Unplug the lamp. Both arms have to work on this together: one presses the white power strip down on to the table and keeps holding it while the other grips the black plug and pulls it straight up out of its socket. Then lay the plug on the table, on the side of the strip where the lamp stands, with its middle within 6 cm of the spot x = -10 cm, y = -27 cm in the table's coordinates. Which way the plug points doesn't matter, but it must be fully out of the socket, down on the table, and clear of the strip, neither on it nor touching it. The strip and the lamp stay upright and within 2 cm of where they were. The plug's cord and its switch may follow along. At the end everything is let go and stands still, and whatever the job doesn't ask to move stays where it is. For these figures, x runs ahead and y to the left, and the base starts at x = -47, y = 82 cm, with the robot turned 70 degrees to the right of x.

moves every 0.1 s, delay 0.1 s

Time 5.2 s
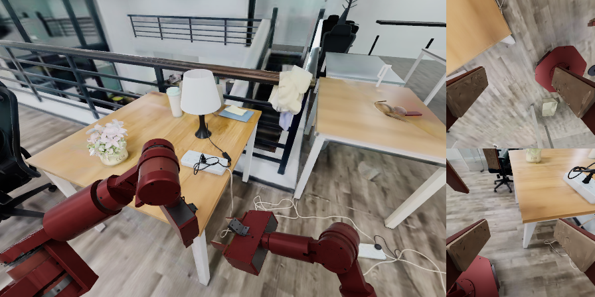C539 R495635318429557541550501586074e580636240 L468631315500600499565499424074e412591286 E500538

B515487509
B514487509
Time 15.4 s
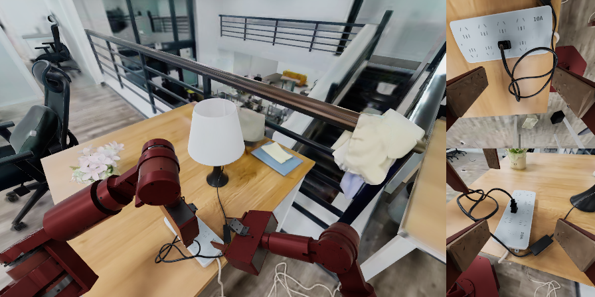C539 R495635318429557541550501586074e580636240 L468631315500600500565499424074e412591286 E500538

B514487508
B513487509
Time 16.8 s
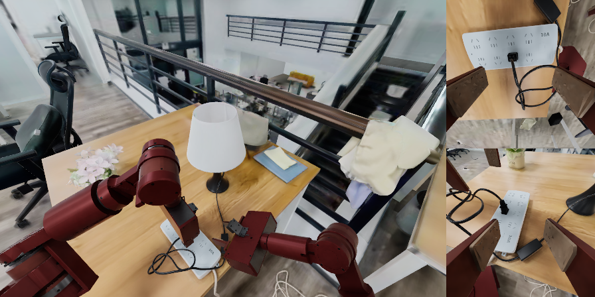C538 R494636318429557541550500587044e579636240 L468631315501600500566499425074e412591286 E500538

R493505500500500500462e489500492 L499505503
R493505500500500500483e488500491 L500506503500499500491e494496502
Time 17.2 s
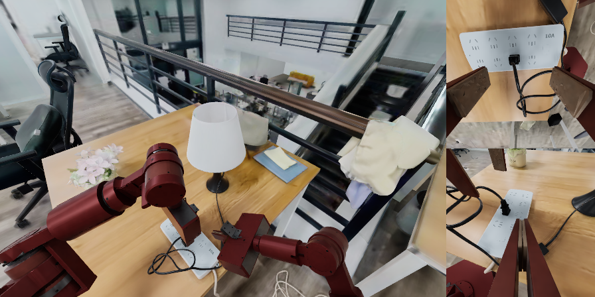C538 R490640318429557541550500586000e575636238 L468635317500600500567500426067e411590286 E500538

R490509500 L499509505
R490508500 L499509504500498500500
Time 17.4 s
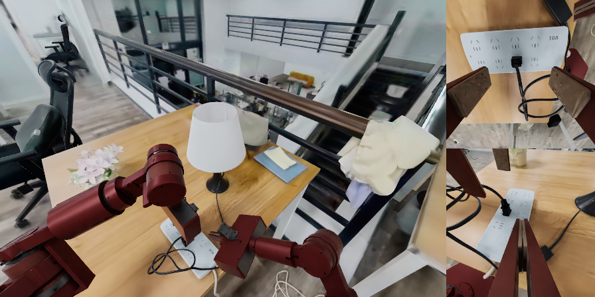C538 R488641318429557541550500586000e574636237 L468636318500600500568500427066e411590286 E500538

R490507500 L499508504
R491508500 L499510503500499500490
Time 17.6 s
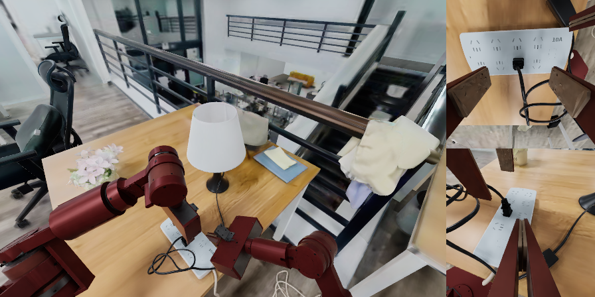C538 R486643318429557541550500586000e573636236 L468638319500600500569500428066e410591286 E500538

R491510500 L500512501500500500490e496500500
R491510500 L500512501e495499501
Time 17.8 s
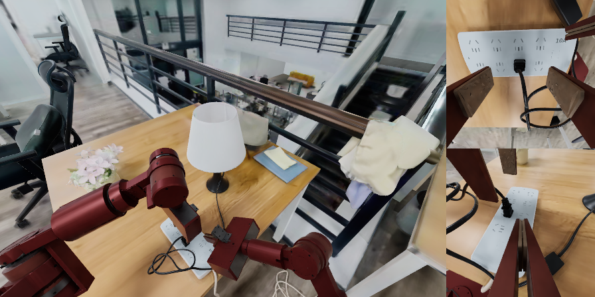C538 R484646318429557541550500586000e572636236 L468642320500600500570500428058e410592286 E500538

R492509499 L500510501
R493508500 L500510501
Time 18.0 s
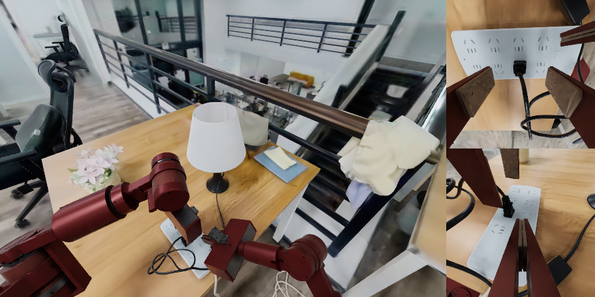C538 R482647318429557541550500586000e572636235 L468643320500600500570500428058e409592286 E500538

R494507500 L500509501500499500500
R496504500 L499505500
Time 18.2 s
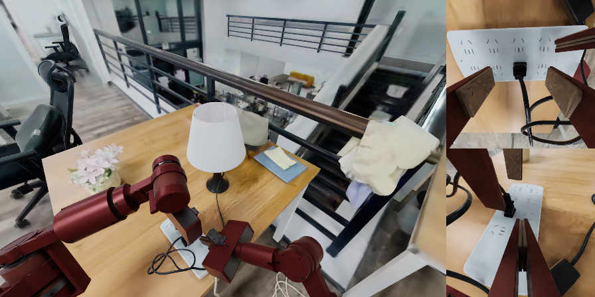C538 R481649318429557541550501586000e571636235 L468645320500600500570500428058e409592285 E500538

R499504500 L500505500500500500492
R500505500 L500507500500500500492
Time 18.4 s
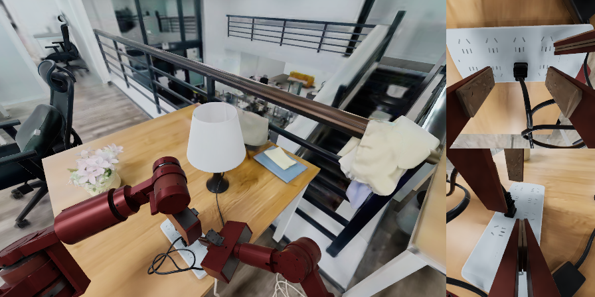C538 R480650318429557541550500586000e571636235 L468646320500600500570500429055e409593285 E500538

R499506500 L500507500
R500506500 L500507500
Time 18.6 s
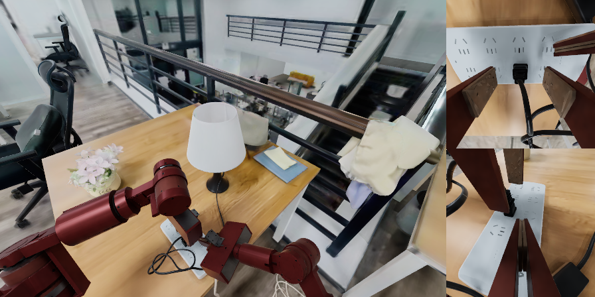C538 R480651318429557541550500586000e571636234 L468648320500600500570500429051e409594285 E500538

R500504499 L500506500e496498501
R500504500 L500505500e496497502
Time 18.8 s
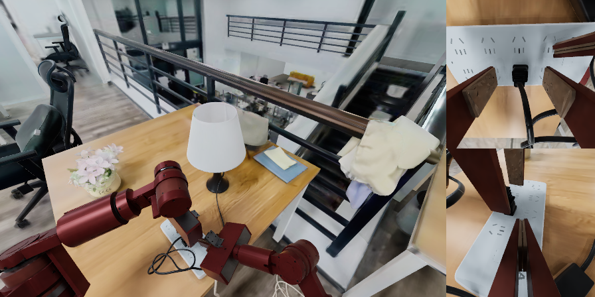C538 R480652318429557541550500586000e571637234 L468650320500600500570500429051e409594285 E500538

R500504500 L500505500
R500503500 L500504500
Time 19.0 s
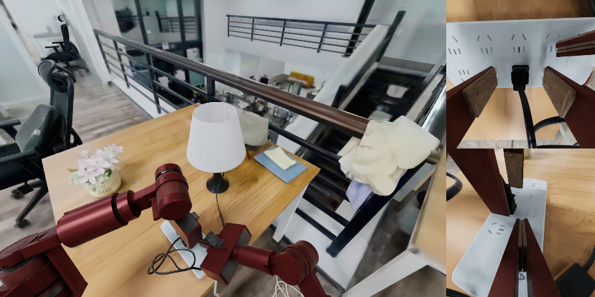C538 R480653318429557541550500586000e571637234 L468651320500600500570500429051e408594285 E500538

R499503500 L500504500
R499503500 L500503500
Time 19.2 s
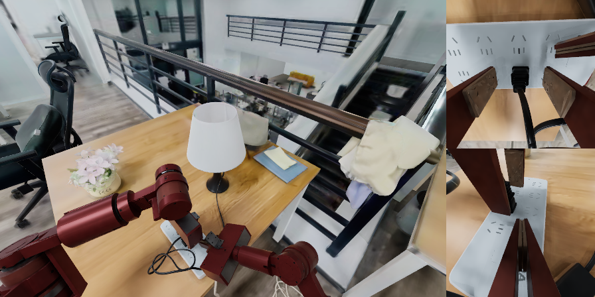C538 R480654318429557541550500586000e571637233 L468651320500600500570500429051e408594285 E500538

L500502500
R501501500 L500502500500500500495
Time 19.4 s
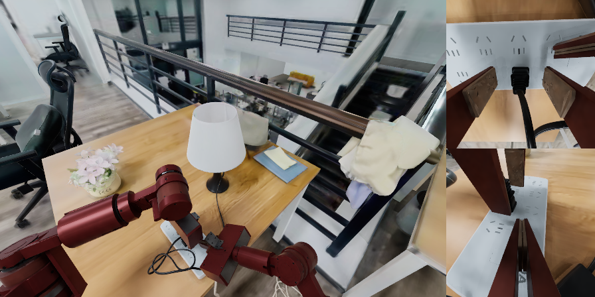C538 R479654318429557541550500586000e571637233 L468652320500600500570500429051e408594285 E500538

R501502500 L500502500500500500495
R500502500 L500503500
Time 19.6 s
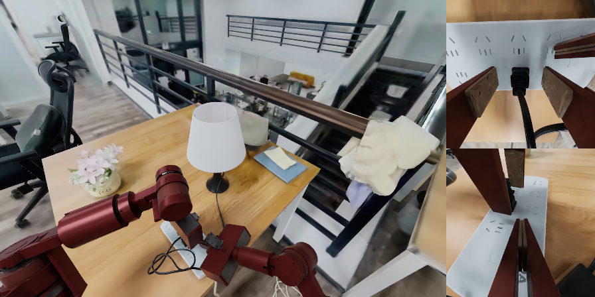C538 R480655318429557541550500586000e571637233 L468652320500600500570500429048e408594285 E500538

R500502499 L500503500
L500502500e497496502
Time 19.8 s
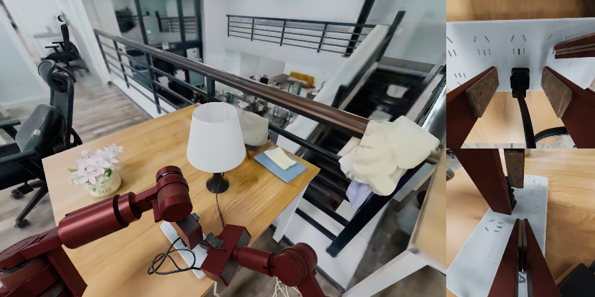C538 R480655318429557541550500586000e571637233 L468653320500600500570500429048e408594284 E500538

R501501500 L500502500e497496502
R501502500 L500502500
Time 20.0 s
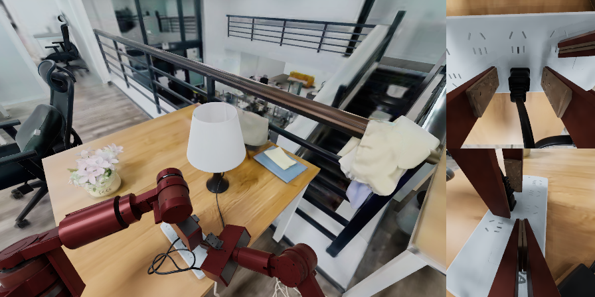C538 R480655318429557541550500586000e571637233 L467654320500600499570500429048e408594285 E500538

L500502500
R500502500 L500502500
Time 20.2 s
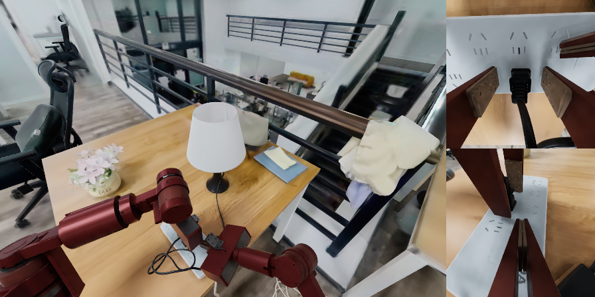C538 R480655318429556542550500586000e572637233 L468655320500600500570500429048e407594285 E500538

R501502500 L500502500
R501502499 L500502500
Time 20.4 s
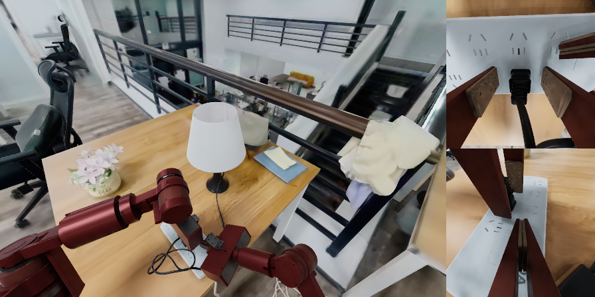C538 R480655318428556542550500586000e572637233 L468655320500600500570500429048e407594285 E500538

R501503499
R501502500
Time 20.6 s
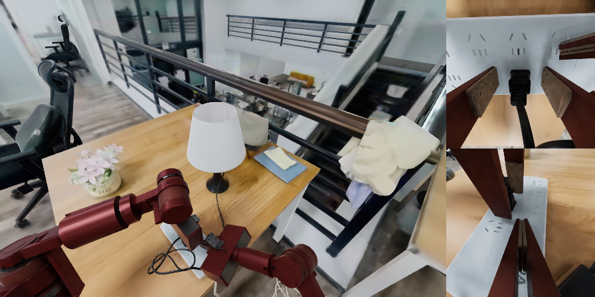C538 R480655318428556542550500586000e572637233 L468655320500600500570500429048e407594285 E500538

hold
R500502499
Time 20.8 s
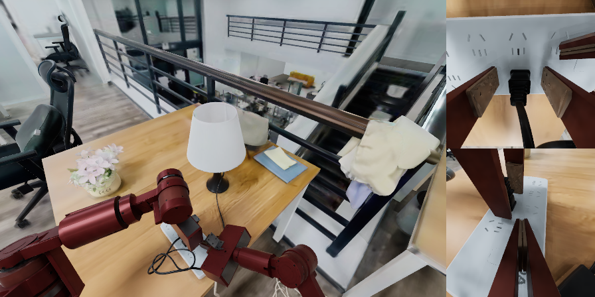C538 R480655318428556542550500586000e572637232 L468655320500600500570500429048e407594285 E500538

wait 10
R501504500 L500502500500500500488
R501507500 L500504500500500500488
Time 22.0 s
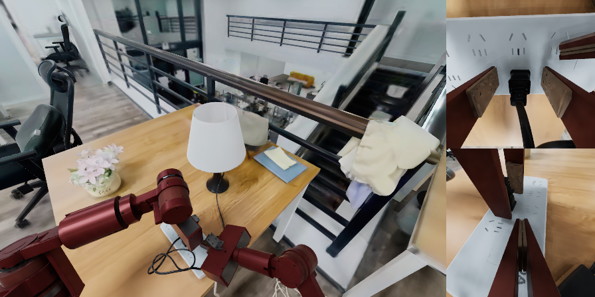C538 R480655318428556542550500586000e572637233 L468655320500600500570500429044e407594285 E500538

R500505499 L500503500500500500460
R501504499 L500501500500500500463
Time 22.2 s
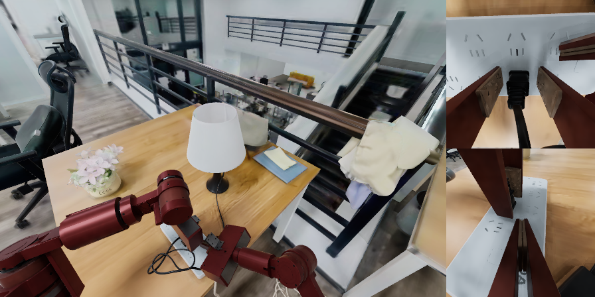C538 R479655319428555542550500586000e572637233 L468656321500600500570500429030e407594285 E500538

R501504499 L500500501500500500478
R501504499 L500501500500500500479
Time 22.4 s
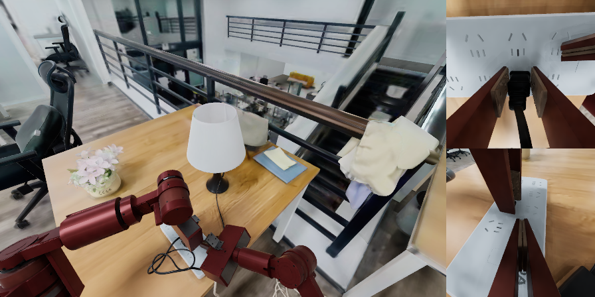C538 R479655319428555542550500586000e572637233 L468656321500600500570500429022e407594285 E500538

R501504499 L500501500500500500479
R501504499 L500498500
R501504499 L500495500
R501503499 L500492500
R501504499 L500489499
R501504499 L499487500
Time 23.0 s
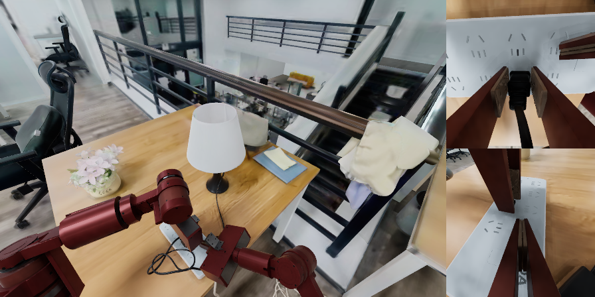C538 R479655319428555542550500586000e572637233 L467654320500600500570500429022e407594285 E500538

R501504499 L500486501
R501504499 L500488501
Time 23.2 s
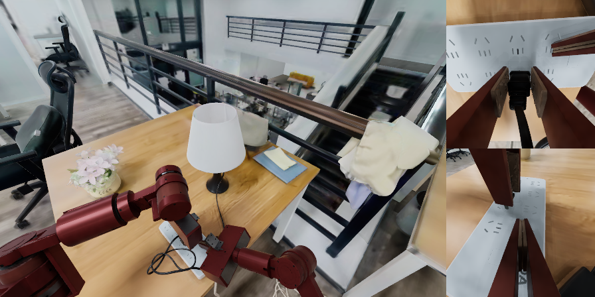C538 R479655319428555542550500586000e572637233 L467651321500600500570500429022e407592286 E500538

R501504500 L500490500
R501504500 L500490500
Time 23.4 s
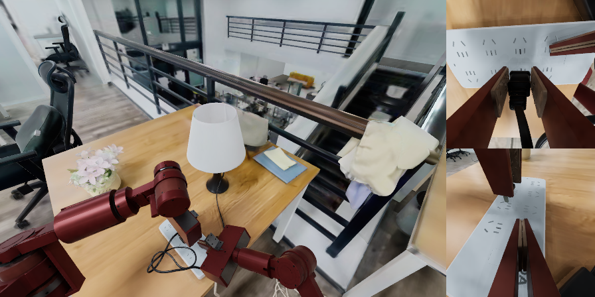C538 R479655319428555542550500586000e572637233 L467649321500600500570500429022e407591286 E500538

R501503499 L500490500
R501504499 L500491500
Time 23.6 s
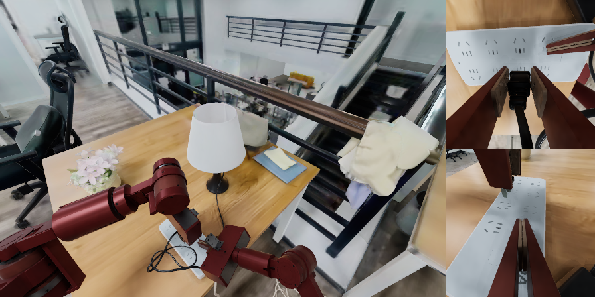C538 R479655319428555542550500586000e572637233 L467646321500600500570500429022e407590287 E500538

R501504499 L499495500e497493503
R502498499 L500495500e497492504
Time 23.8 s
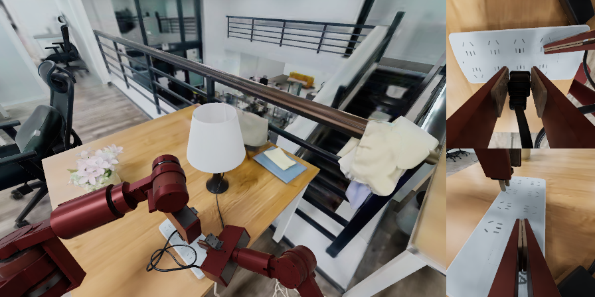C538 R479655319428555542550500586000e572637233 L468644320500600500570500429022e407588287 E500538

R503492498 L500492500
R503490498 L500491500
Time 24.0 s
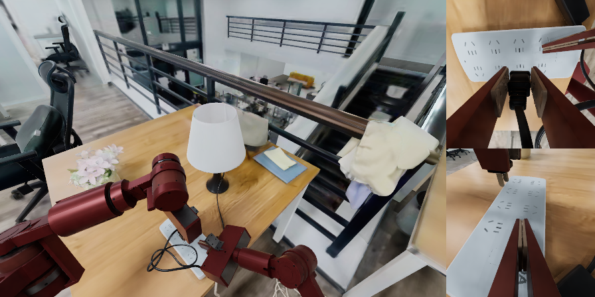C538 R480655318428556542550500587000e572637233 L467643321500600500570500429022e407587288 E500538

R502487499 L500491500
R502487499 L500491500
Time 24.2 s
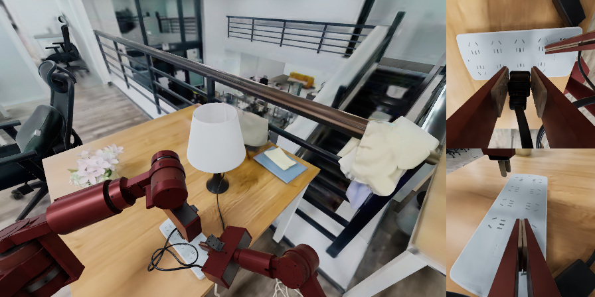C538 R481654317429557541550500587000e572637233 L467641321500600500570500429022e407586288 E500538

R501491499 L500494500
R501496500 L500498500
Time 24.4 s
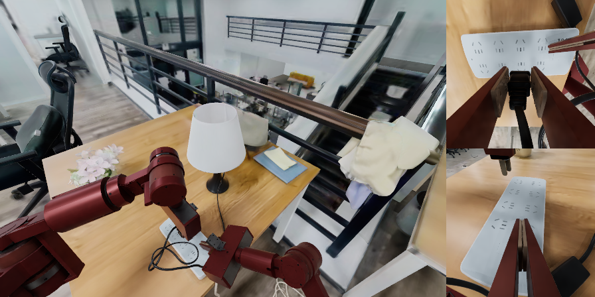C538 R481652317429558541550500587000e572637233 L467639321500600500570500429022e407585289 E500538

hold
hold
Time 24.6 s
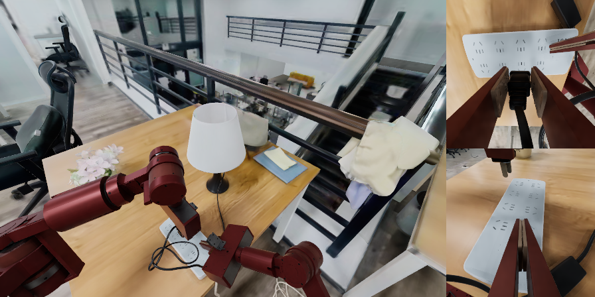C538 R481651317429558541550500587000e572637233 L467639321500600500570500429022e407585289 E500538

hold
R506498500e502501500
R521491500498502500500e508503498
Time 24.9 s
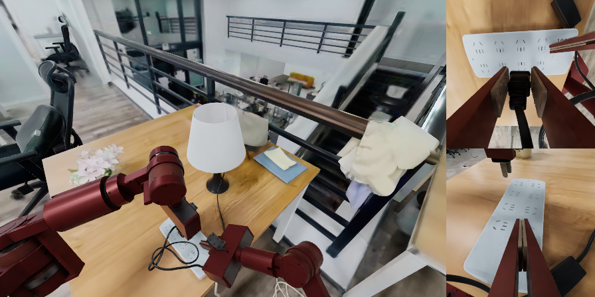C538 R482650317429557541550500587000e572637233 L467639321500600500571500429022e407585289 E500538

R540484498497505499500e515504497
R556480494497507498500e522506495
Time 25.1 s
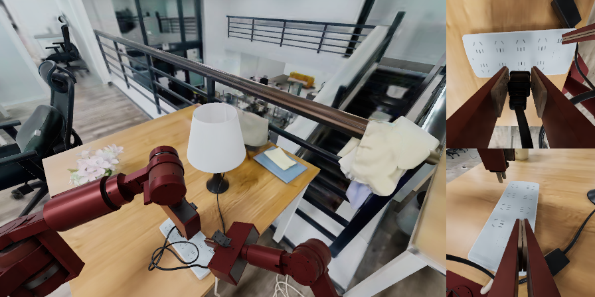C538 R487647317430558542552501585000e574638233 L467639321500600500571500429022e407585289 E500538

R565480489497508496500e525506493
R567481486497509495500e525505493
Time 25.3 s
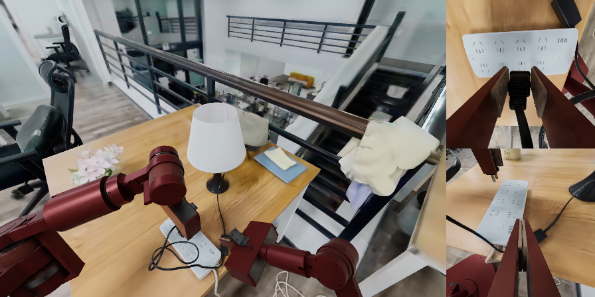C538 R504641314435561545558502581000e580639232 L467639321500600500570500429022e407585289 E500538

R562485484498509495500e523504494
R550489484499507495500e519503494
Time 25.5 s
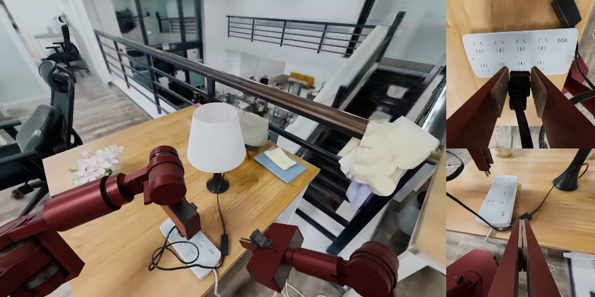C538 R514638312439563547562502578000e584640231 L467639321500600500570500429022e407585289 E500538

R529495489499505496500e511501497
R511498496e504500500
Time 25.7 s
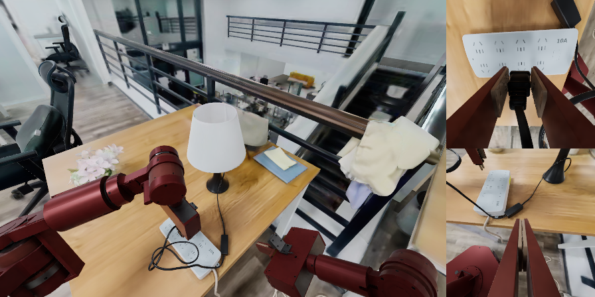C538 R525636309444566550567500574000e588640230 L467639321500600500570500429022e407585289 E500538

R502500499
hold
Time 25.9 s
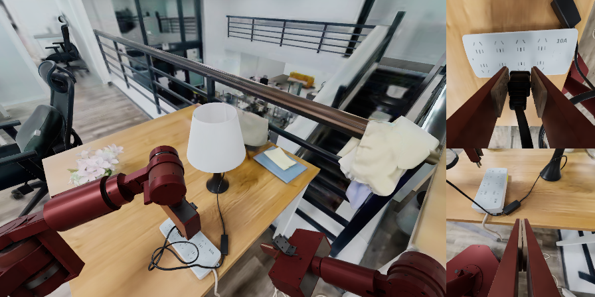C538 R525636308445567550567500574000e588640229 L467639321500600500570500429022e407585289 E500538

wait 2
L501502503501499499490e500502500
L506507510504497497490e500506498
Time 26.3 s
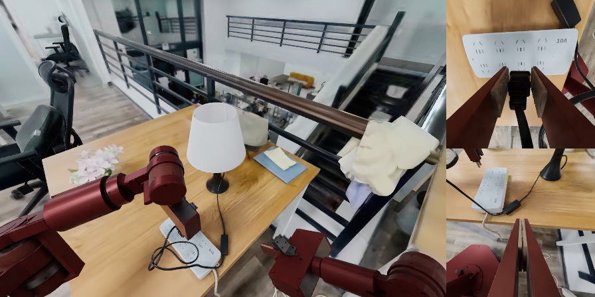C538 R525636308445567550567500574000e588640229 L467639321500600500571500429022e407585289 E500538

L513514518507495495490e501510496
L519519525510493493490e502515494
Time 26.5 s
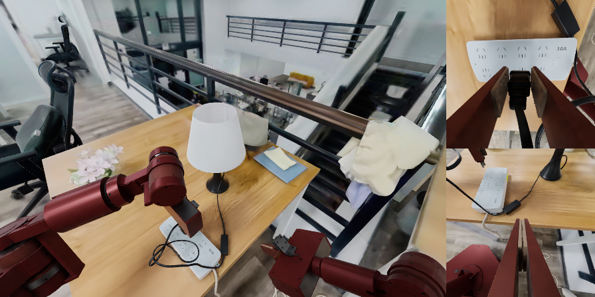C538 R525636308445567550567500574000e588640229 L469640324503600505573501431022e407586288 E500538

L523521532513492491490e502519492
L526521536515493489490e502522490
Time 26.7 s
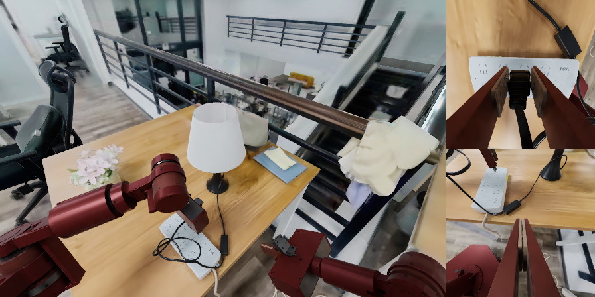C538 R525636308445567550567500574000e588640229 L474644330509599514577502436022e407590287 E500538

L528520538517493488490e502524488
L529517537518494487490e503525486
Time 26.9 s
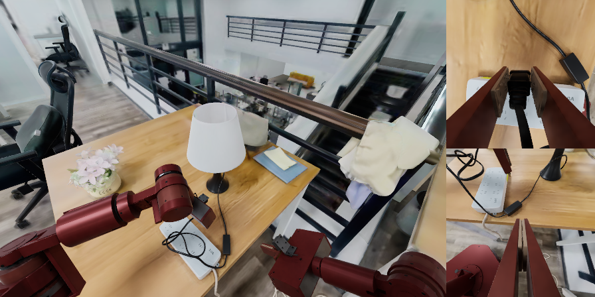C538 R525636308445567550567500574000e588640229 L480648339516595527581503441022e408594285 E500538

L531513534519497486490e502526484
L533508529519499486490e503526483
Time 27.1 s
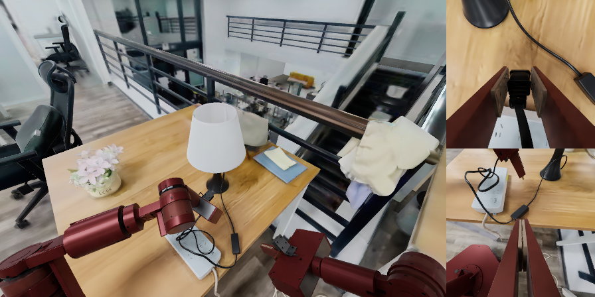C538 R525636308445567550567500574000e588640229 L486651347524588541583503445022e408600282 E500538

L534504521518501487490e504525482
L534502512516504487490e503523482
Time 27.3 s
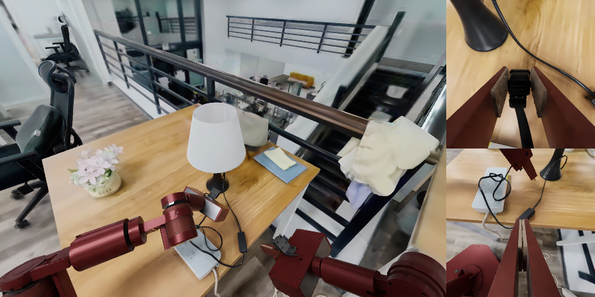C538 R525636308445567550567500574000e588640229 L495652355535575556584502445022e409606277 E500538

L534500503514506488490e502522482
L533499496513507490490e503519483
